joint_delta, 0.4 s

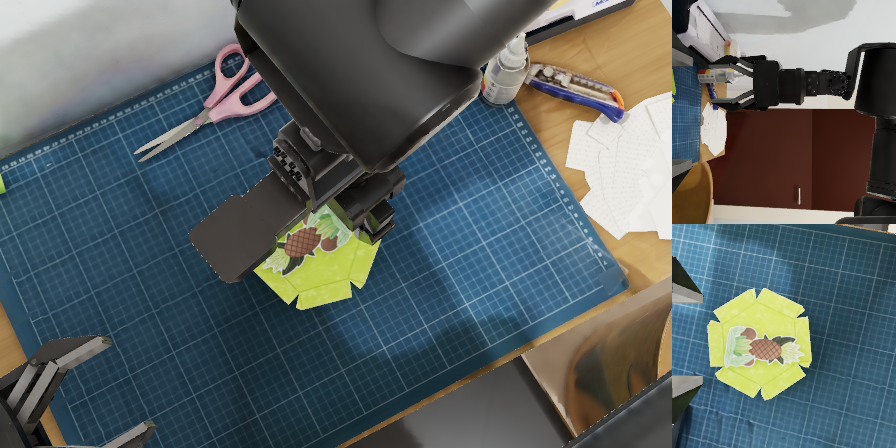R joints -107 -21 117 -119 -80 64 8, 317 -58 165, 0 0 -100, 99 17 0, 56. L joints -59 75 -116 -99 60 -56 -48, 263 174 232, 0 -100 0, -100 0 0, 68. Camera 172 37 836, 19 -11 -98, -51 -86 0

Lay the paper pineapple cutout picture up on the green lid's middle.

done
